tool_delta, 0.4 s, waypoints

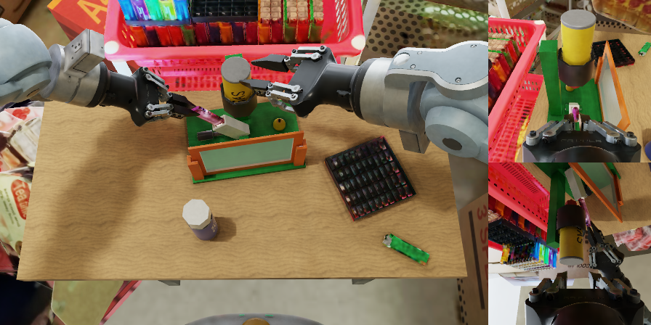R -13 565 335, -75 50 43, -50 -1 -87, 33. L -115 709 351, 70 71 10, 13 0 -99, 9. Camera 1364, -4 94 34, 100 4 0

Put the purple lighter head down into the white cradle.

R500500500500500500501 L490500503500509500491
